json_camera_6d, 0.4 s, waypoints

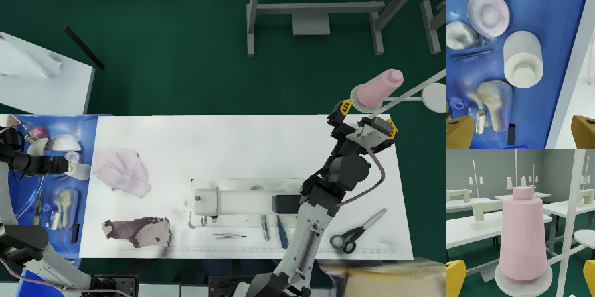R 359 -86 589, 53 -84 8, 85 52 -14, 93. L -608 72 856, 5 22 97, 100 -9 -3, 73. Camera 928, -3 -22 -98
{"right": {"position": [0.359, -0.086, 0.589], "rotation": [-0.075, -0.145, -0.987, 0.846, 0.515, -0.140], "gripper": 0.093}, "left": {"position": [-0.608, 0.072, 0.856], "rotation": [-0.086, -0.970, 0.227, 0.995, -0.094, -0.025], "gripper": 0.073}}

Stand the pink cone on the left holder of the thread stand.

{"right": {"position": [0.350, -0.076, 0.572], "rotation": [-0.093, -0.121, -0.988, 0.845, 0.515, -0.143], "gripper": 0.093}, "left": {"position": [-0.608, 0.072, 0.856], "rotation": [-0.086, -0.970, 0.227, 0.995, -0.094, -0.026], "gripper": 0.074}}
